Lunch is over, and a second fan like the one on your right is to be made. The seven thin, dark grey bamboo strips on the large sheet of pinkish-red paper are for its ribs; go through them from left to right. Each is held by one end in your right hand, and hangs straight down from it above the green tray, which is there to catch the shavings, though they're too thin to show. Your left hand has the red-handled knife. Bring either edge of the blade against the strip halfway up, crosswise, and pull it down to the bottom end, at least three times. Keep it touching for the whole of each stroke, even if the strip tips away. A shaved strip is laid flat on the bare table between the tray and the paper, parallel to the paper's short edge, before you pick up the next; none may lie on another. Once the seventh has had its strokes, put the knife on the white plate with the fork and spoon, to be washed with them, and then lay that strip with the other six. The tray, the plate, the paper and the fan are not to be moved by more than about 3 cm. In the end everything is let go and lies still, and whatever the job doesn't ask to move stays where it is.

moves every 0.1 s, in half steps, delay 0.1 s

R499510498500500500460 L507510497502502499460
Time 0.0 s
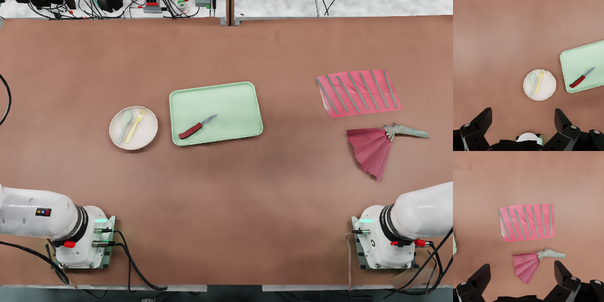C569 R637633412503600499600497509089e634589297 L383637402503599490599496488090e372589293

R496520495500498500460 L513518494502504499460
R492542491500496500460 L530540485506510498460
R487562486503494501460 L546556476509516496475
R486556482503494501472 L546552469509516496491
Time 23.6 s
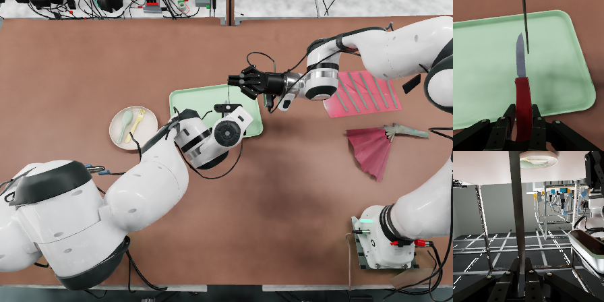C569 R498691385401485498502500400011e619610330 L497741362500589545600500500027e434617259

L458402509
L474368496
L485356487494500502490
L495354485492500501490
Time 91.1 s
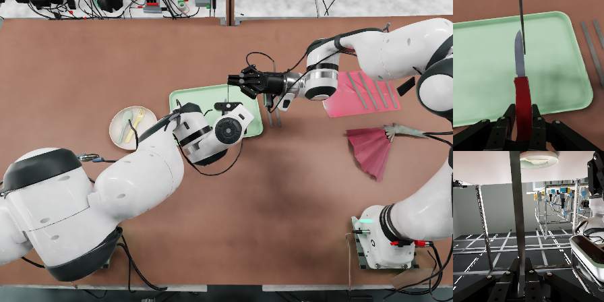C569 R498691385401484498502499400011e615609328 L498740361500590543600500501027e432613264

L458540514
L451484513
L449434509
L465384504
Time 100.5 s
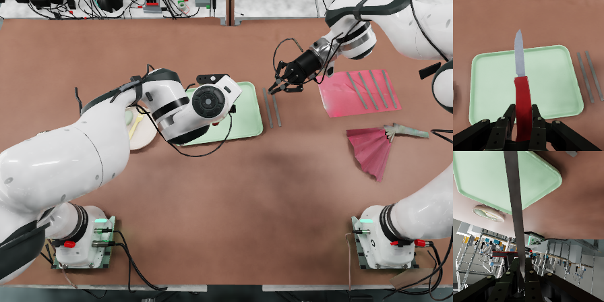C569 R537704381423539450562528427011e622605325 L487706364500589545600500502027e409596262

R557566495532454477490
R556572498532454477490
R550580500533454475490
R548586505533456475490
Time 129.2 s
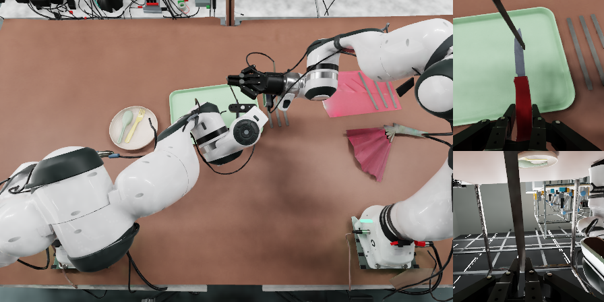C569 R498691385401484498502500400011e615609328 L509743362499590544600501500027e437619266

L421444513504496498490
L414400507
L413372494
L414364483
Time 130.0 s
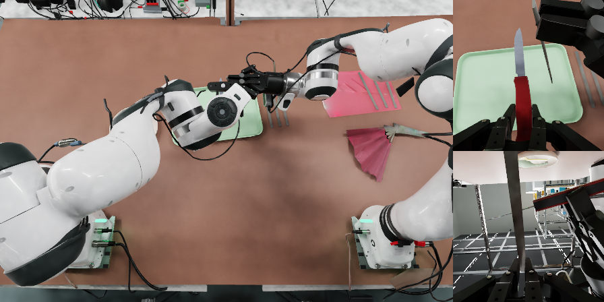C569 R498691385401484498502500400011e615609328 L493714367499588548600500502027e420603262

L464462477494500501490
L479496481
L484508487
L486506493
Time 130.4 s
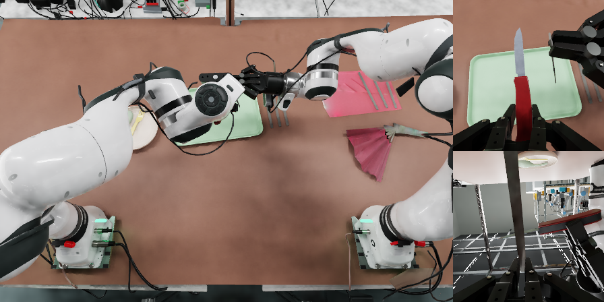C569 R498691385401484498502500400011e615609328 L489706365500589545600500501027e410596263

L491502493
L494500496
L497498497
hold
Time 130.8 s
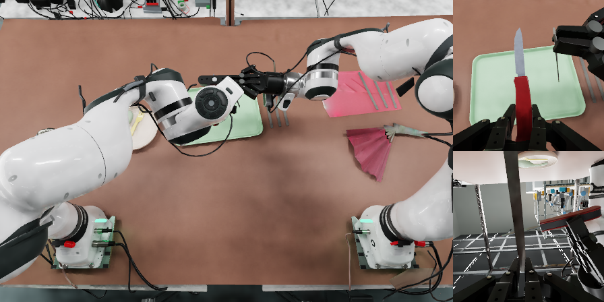C569 R498691385401484498502500400011e615609328 L488707364498589546600501501027e410596262

hold
hold
hold
hold
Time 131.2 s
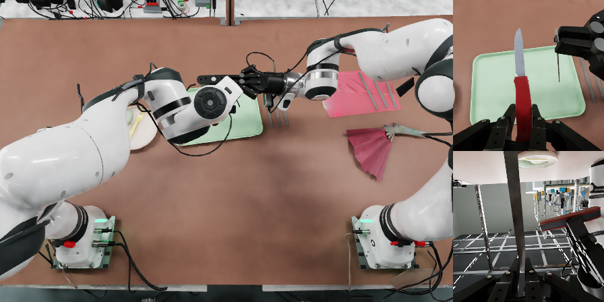C569 R498691385401484498502500400011e615609328 L487706364498589545600501502027e409596263

hold
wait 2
R514500498505494496490
R527502497509488492490
R556506493519478483490
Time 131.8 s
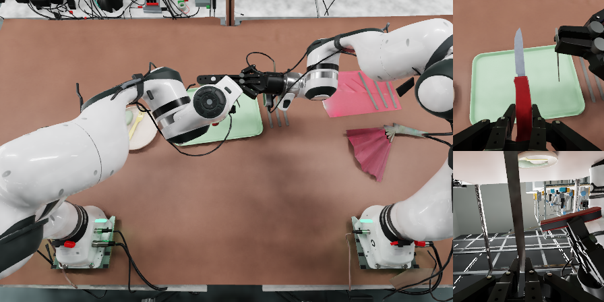C569 R499691385401484498503500400011e615609328 L487706364499589545600500502027e409595263

R580508493527468477490
R597506493532462473490
R603502490532460473490
R602502484532458473490
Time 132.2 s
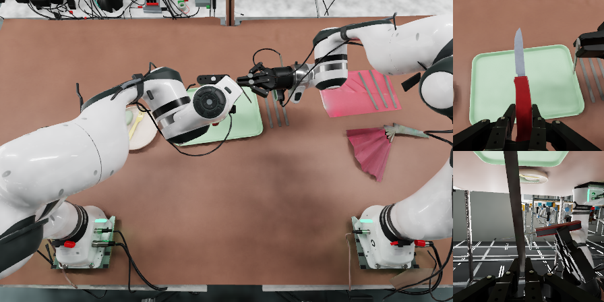C569 R508695386402496483517511402011e618608328 L487706364499589545600500502027e409595263

R598508479532458473490
R594514476531458471490
R594520476531458471490
R594524476529456472490
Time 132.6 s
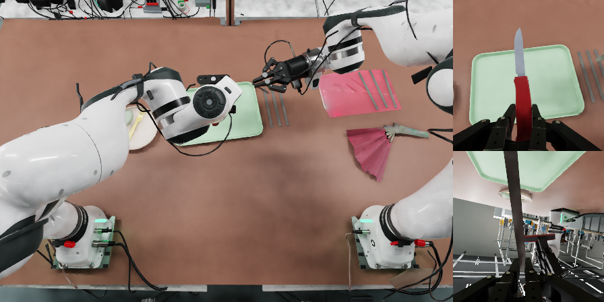C569 R522698385407514466537523410011e621607327 L487706364499589545600500502027e409595263

R597526477529456472490
R595530478530456474490
R595534478532456473490
R593540477532454473490
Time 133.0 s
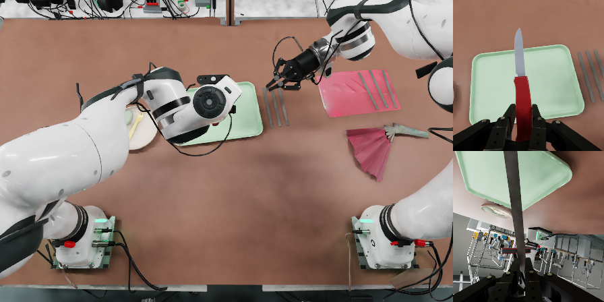C569 R535703384418533453557528423011e622606327 L487706364499589545600500502027e409595263

R591546478532454473490
R586550478532452473490
R584554478532452473490
R582562482534454472490
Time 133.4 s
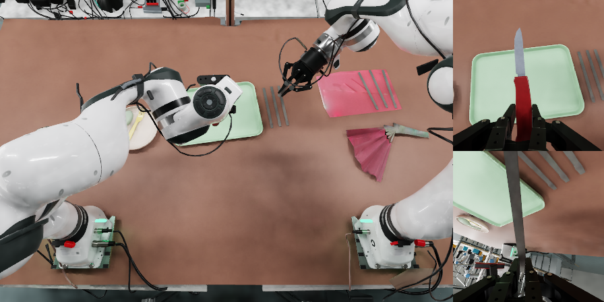C569 R546711382435551444574530440011e621606327 L488706364499589545600500501027e409595263

R579568485534454472490
R573574488534454472490
R571576489534454472490
R567580488533454470490
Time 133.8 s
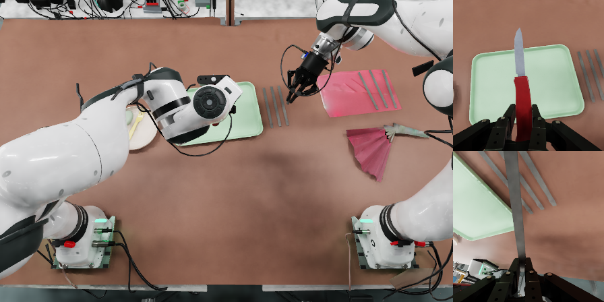C569 R555721382454568443588527461011e619606326 L488706364499589545600500501027e409595263

R566586486533454470490
R561590484531454471490
R558594483531452471490
R555594485528454470490
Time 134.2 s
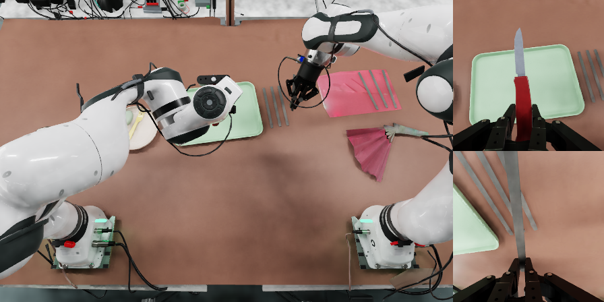C569 R561733382475583449597519483011e615607325 L487706364499589545600500501027e409595263

R549588487527456471490
R544568490521464478490
R540556491514472483490
R539546494510480487490
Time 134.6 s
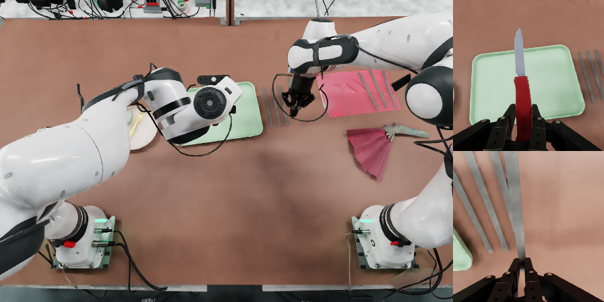C569 R564745381493591458600508501011e610608325 L487706364499589546600501501027e409596263

R540540496506482489490
R540536496506484489490
R536532497504486489490
R533528496504486489490
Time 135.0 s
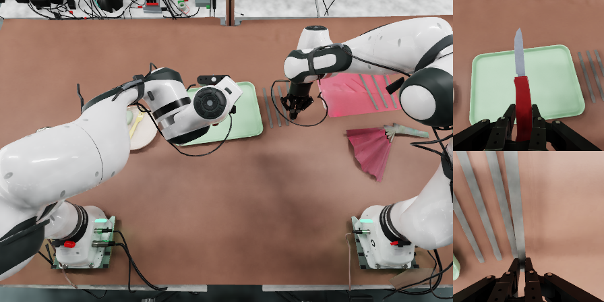C569 R565750381497592462600505506011e608609325 L487706364499589546600501501027e409596263

R533526495502486490490
R533524495502486490490
R533524495502488490490
R533518496502488490490
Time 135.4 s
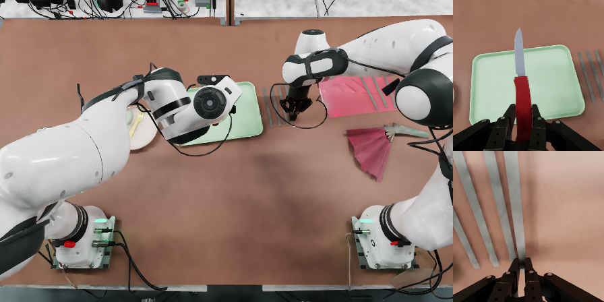C569 R565754381500593463600504508011e607611326 L487706364499589546600501501027e409596263

R533514496503490492490
R533508496501490493490
R533504495501490493490
R533504495501490493490
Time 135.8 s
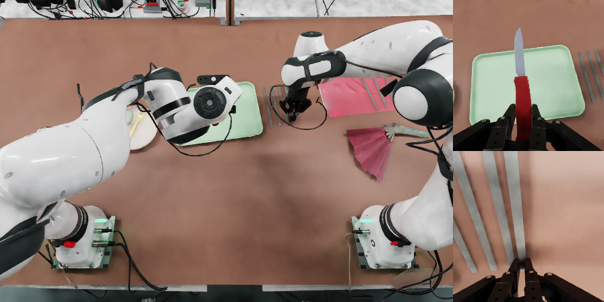C569 R565755381500593464600503509011e606611327 L487706364499589546600501501027e409596263

R533504495501490493490
R525502493499492494490
R517500495500494496490
R509496496
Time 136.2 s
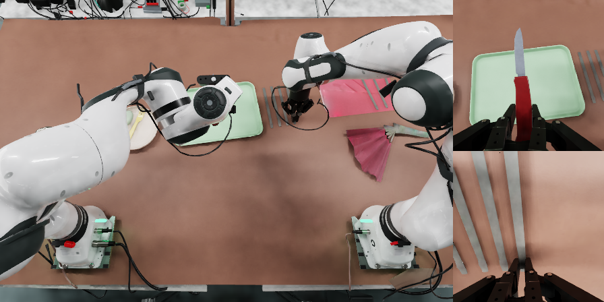C569 R568756381504593464599500512011e606611326 L487706364499589546600501501027e409596263

R503494497
R501494497
R501494497
R501494497
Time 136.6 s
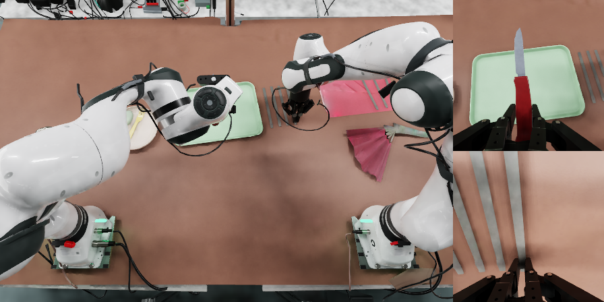C569 R569756380505593464599500514011e605611326 L487706364499589546600501501027e409596263

R501494497
R501494497
R501494497
R501496497
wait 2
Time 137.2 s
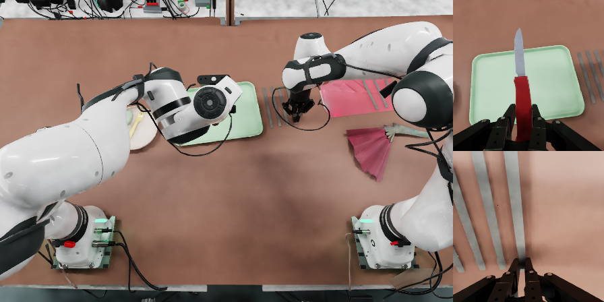C569 R569756380505593465599500514011e605611326 L487706364499589546600501501027e409596263

hold
R500502500498500501514
R500502500498502501513
R499502503498502501513
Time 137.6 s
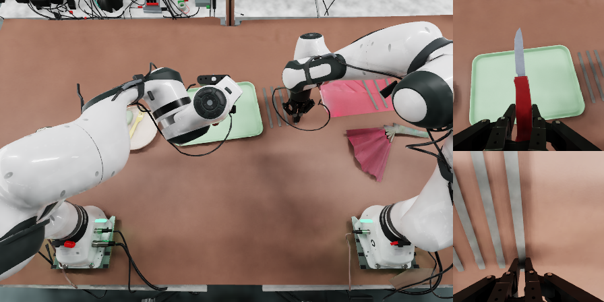C569 R569755380505593464599500514015e606611325 L487706364499589546600501501027e409596263

R499504503500502500505
R500494504
R502484504
R518464505503500501500
R534446507505500502500
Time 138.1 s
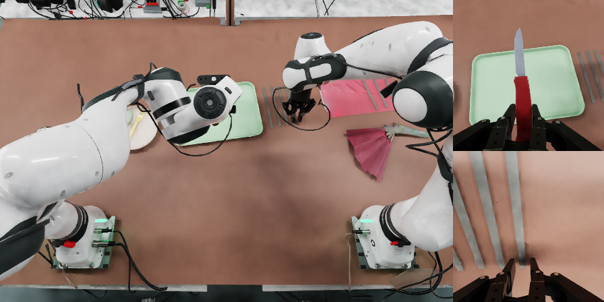C569 R570755380505593464599500514025e606610325 L487706364499589546600501501027e409596263

R561442510508498503500
R582444508510496502500
R589454505510496502500
R591466504512496502500
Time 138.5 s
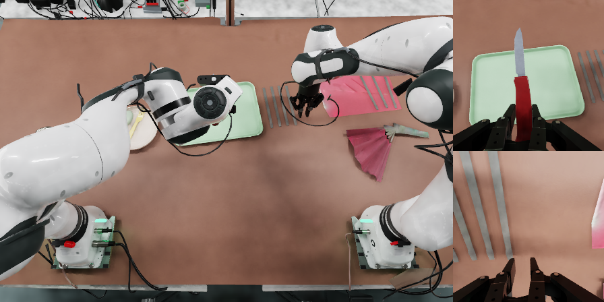C569 R577748383505594467599500514025e610605322 L487706364499589546600501501027e409596263

R592476506512496503500
R589484509515494504500
R593490512515494504500
R595492513517494504500
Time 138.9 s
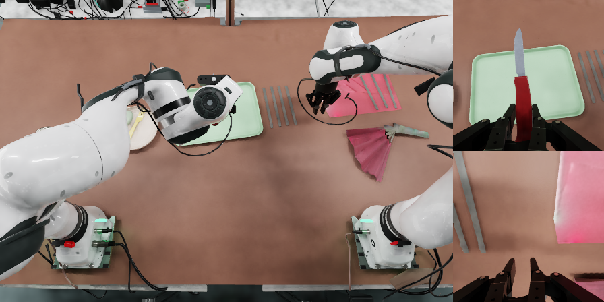C569 R592744384504596471599500516025e616600317 L487706364499589546600501501027e409596263

R593494514517496504500
R593494514517496504500
R593496514516496502500
R593496514516494502500
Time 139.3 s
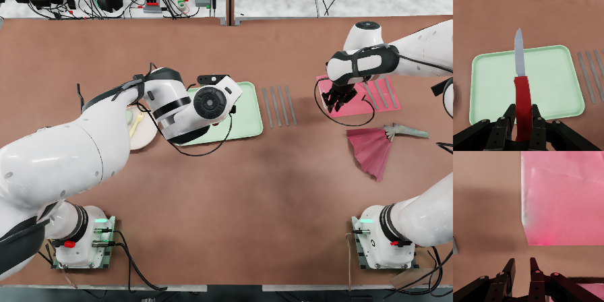C569 R606743386503597477599501517025e621597315 L487706364499589546600501501027e409596263

R591498515516494502500
R592500517515494504500
R592500517515496504500
R595502518516496502500
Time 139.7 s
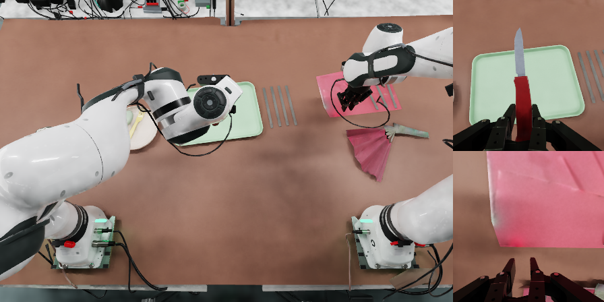C569 R621743387503598482598501519025e626596313 L488706364499589546600500502027e409596263

R595502518516496502500
R592504517516496502500
R590506517516494502500
R591506519516494502500
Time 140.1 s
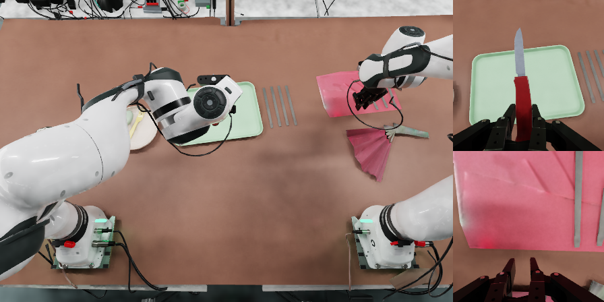C569 R635745389502599488598501521025e630595313 L488706364499589546600500502027e409596263

R586508517514496503500
R562506517512498503500
R550510515512498503500
R538512518511500504500
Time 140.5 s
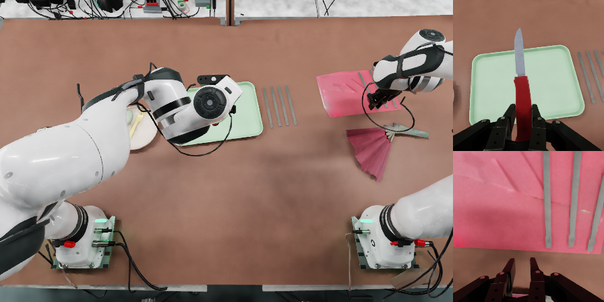C569 R648745390502600493597500524025e633595313 L488706364499589546600500502027e409596263

R534514518511500504500
R531516517510500502500
R528518518508500503500
R522520516508502503500
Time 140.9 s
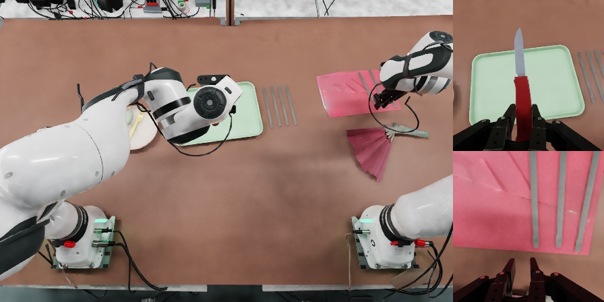C569 R654745391501600496597500525025e635595313 L488706364499589546600500502027e409596263

R516518517506502504500
R514518518507502501500
R514518518507502501500
R515520520507502501500
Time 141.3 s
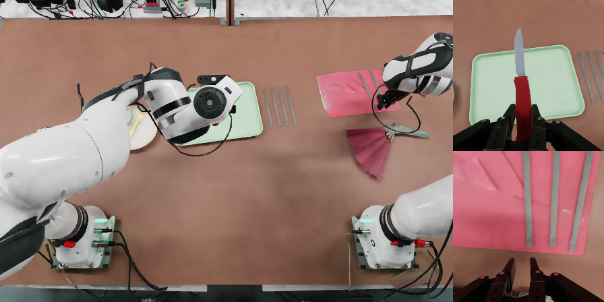C569 R657746391501600497597500525025e636596314 L487706364499589546600501502027e409596263

R516520517506502504500
R513518516505502502500
R509516516505502502500
R504514518505502502500
